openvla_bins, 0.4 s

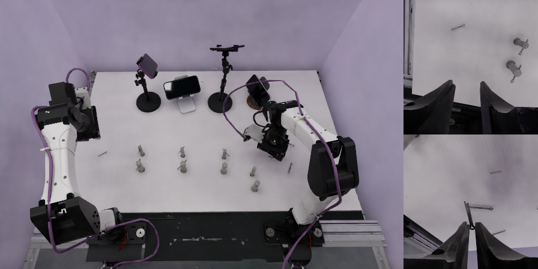R 288 82 981, 3 58 81, 37 -76 53, 6. L -360 3 863, -11 4 99, 98 -18 11, 30. Camera 960, 0 -52 -85

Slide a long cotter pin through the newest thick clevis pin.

88 148 116 129 147 158 0 128 128 128 128 128 128 89
